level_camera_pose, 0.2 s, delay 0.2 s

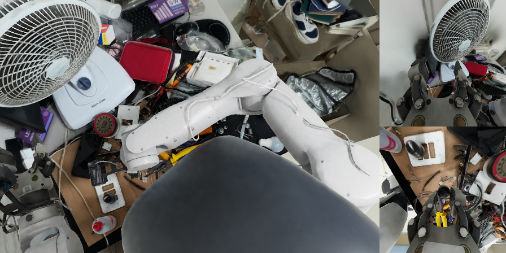R -193 904 88, -30 95 -9, -28 1 96, 28. L -361 596 104, -40 4 91, 91 0 40, 60. Camera 1009, 0 97 23, 100 0 0
R452726272470595491472501596028 L410649276460504591591500540060

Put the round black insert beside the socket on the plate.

R439729267469595492474500596015 L410649276460504591592500540062
